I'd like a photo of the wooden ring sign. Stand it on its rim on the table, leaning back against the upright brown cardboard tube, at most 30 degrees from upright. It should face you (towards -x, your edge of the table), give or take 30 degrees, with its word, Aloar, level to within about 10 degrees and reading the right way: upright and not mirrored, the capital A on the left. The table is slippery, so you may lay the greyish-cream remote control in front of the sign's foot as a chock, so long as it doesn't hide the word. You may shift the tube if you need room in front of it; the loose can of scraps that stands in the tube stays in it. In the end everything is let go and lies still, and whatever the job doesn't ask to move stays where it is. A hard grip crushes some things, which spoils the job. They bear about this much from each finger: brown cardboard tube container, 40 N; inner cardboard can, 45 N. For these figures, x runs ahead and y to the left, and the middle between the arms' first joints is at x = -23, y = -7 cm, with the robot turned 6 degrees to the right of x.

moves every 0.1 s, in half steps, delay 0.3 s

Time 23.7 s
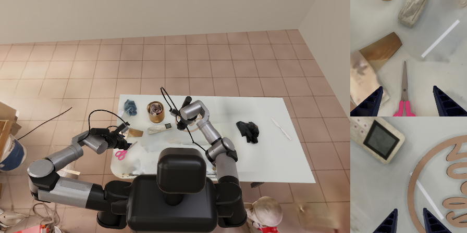C560 R513811409478597515556500583032e556742344 L433789376540582541572500430065e378697299

hold
hold
hold
R502510501
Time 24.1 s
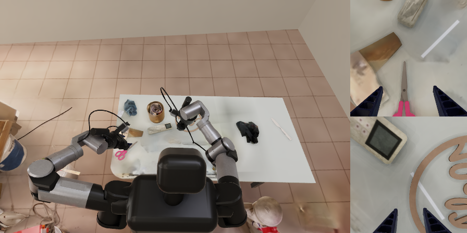C560 R513812409478597514556500583032e556742344 L434789376541581542572500430065e378697299

R503518503
R504524499
R501520498
R501518498499500497500
R501516498
R500514500
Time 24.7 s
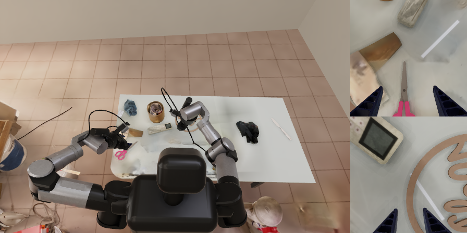C560 R513814410478596515556500583032e555742344 L434789376541581542572500430065e378697299

R500514500
R501512498
R499508497
R501506498
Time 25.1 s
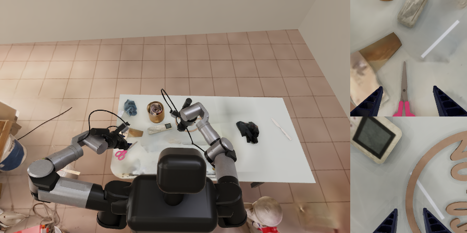C560 R514817410479597515556500583032e554742344 L434789376541581542572500430065e378697299

R499504497
hold
hold
hold
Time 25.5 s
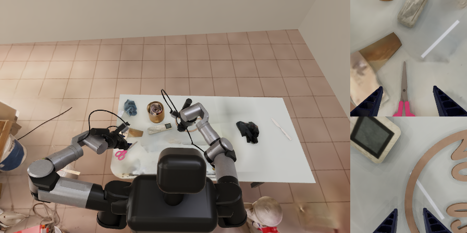C560 R514818410479597515556500583032e554742344 L434789376541581542572500430065e378697299

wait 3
R500504500
R500508500
R500510500
R500510500
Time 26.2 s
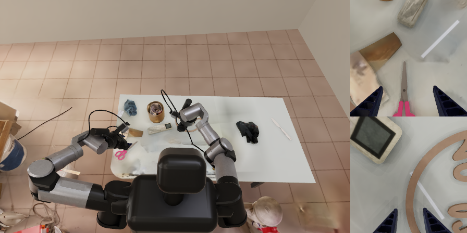C560 R514819410479597514556500583032e554743343 L434789376541581542572500430065e378697299

R500512500
R500512500
R500500500
R500500500
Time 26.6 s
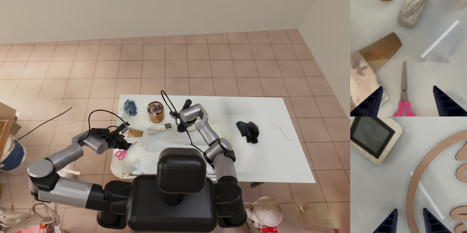C560 R514820410479597514556500583032e553743343 L434789376541581542572500430065e378697299

R500498500
hold
hold
hold
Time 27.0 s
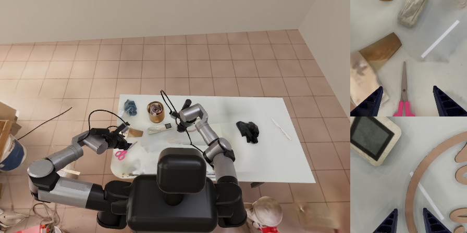C560 R513820410479597515556500583032e552743343 L434789376541581542572500430065e378697299

R500498500502500501468
R500498500502500501468
R502500501500500500482
R502500501500500500492
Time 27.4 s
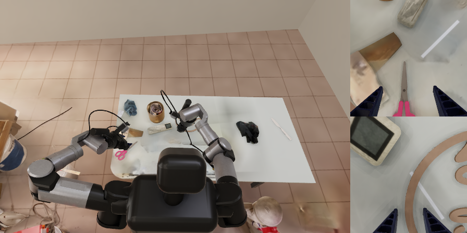C560 R513820410479597515556500583025e552742344 L434789376541581542572500430065e378697299

R495484503500506506492
R488468505500512513492
R484448510502520520492
R480440510500526525492
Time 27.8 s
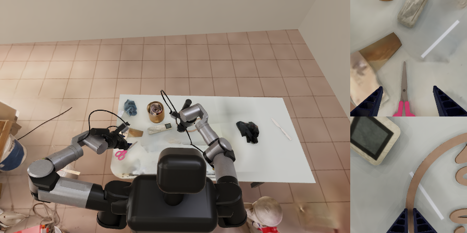C560 R513820410478597515556500583008e553743343 L434789376541581542572500430065e378697299

R476436509500526527492
R474436509502528528492
R472438508502528526492
R471442506500526525492
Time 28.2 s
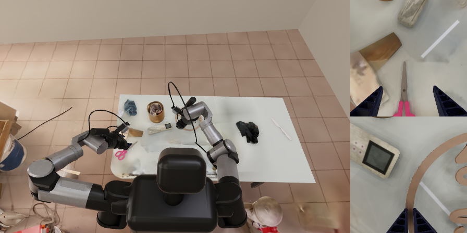C560 R510810411467593519568509573008e558744343 L434789376541581542572500430065e378697299

R469442505502526528492
R472444504502526528492
R472446502502526526492
R470448503502528526492
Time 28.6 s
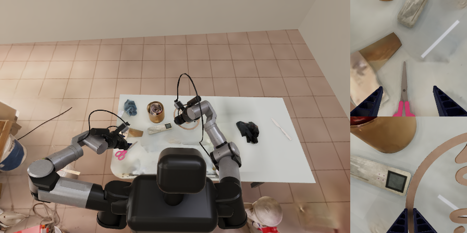C560 R504798413455585527579523557008e563747340 L434789376541581542572500430065e378697299

R466450500502526526492
R467452498500526525492e507520483
R469454499502528528492e508522482
R471458497502526526492
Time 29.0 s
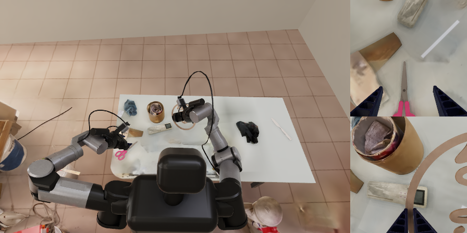C560 R498788413447576537583538540008e565752337 L434789376541581542572500430065e378697299

R470460495500526525492
R468458496502526526492
R470462495502526526492
R473464493502526528492e497524476
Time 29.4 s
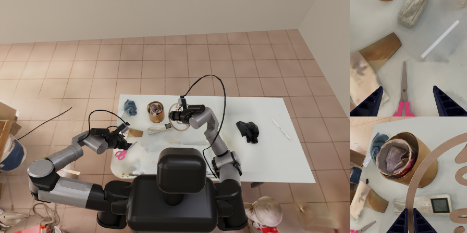C560 R492779413442566549581554523008e565757333 L434789376541581542572500430065e378697299

R473464493502526528492e501520477
R475472492501526523492
R474474490500526525492
R474474490502526528492
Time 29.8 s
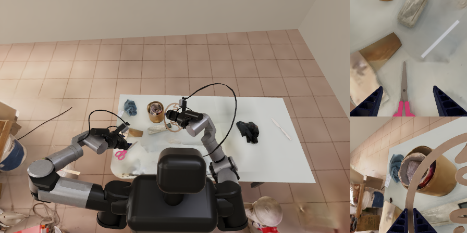C560 R486772413442554561572569508008e562763327 L434789376541581542572500430065e378697299

R478476491500526527492e493520475
R478478489500526525492e498514480
R484482491504526522492
R481486488500524525492
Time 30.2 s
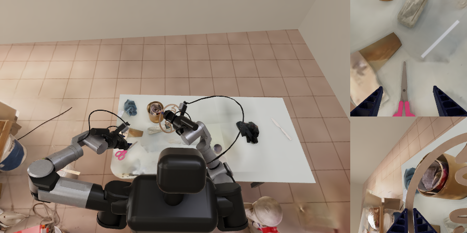C560 R482767412447543572558581494008e557768321 L434789376541581542572500430065e378697299

R485488489500526527492e471520466
R492492493501516517492e502504492 Le499500502
R488494490502512515492
R498492499501510511492e497502497 Le499500502
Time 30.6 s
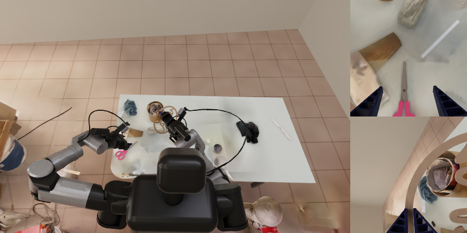C560 R479763411456534583540590484008e553772315 L434789376541581542572500430065e378697299

R492498493e513494512 Le499500502
R501494498501512509492
R497494497501512509492e497502497 Le499502502
R490498493499514516492e490504493
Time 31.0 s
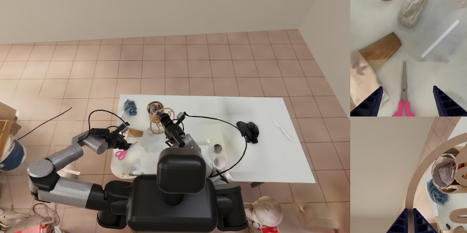C560 R477762410460530586529594481008e551773313 L434789376541581541572500430065e378697299

R502496501501512509492e501500503 Le499502502
R494502494e512496510 Le499500502
R502498501501512511492
R500498500501512511492e498500499 Le499500502
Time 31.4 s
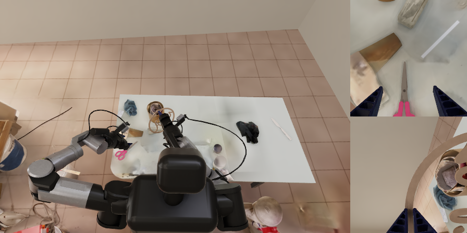C560 R477761410466527590519596479008e551773313 L434789376541581542572500430065e378697299

R495506494500514515492e491502495
R503498499501510509492e501498504 Le499500502
R494504494e509494511 Le499500502
R504500501501512511492
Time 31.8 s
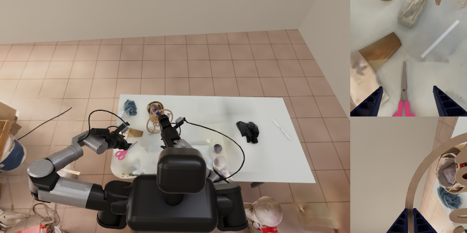C560 R478761409472525593511597478008e551773313 L434789376541581541572500430065e378697299

R502498501501512511492e496496505 Le499502502
R499508496498514514492e491498503
R504500501501512509492e501494511 Le499502502
R497504497e508492515 Le499500502
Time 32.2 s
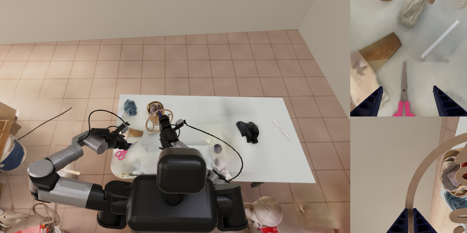C560 R478761409477523595502597477008e550773313 L434789376541581542572500430065e378697299

R506502502501512511492
R506502502501510511492e497494510 Le499500502
R503508499498512512492e494494511
R508502502501512509492
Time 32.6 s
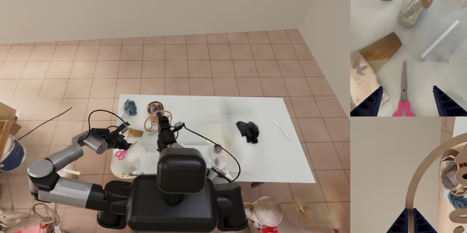C560 R479762409483521596493597478008e550772315 L434789376541581541572500430065e378697299

R503504499499512510492
R508506501500514513492e495490515
R510508503500516515492e497486524
R507504504501512509492
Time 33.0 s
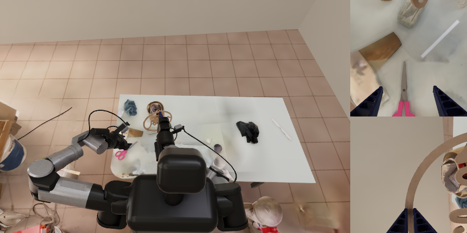C560 R480762410490520597483596478008e548771316 L434789376541581542572500430065e378697299

R502500501501504504492
Re503494509
Re505494510
hold
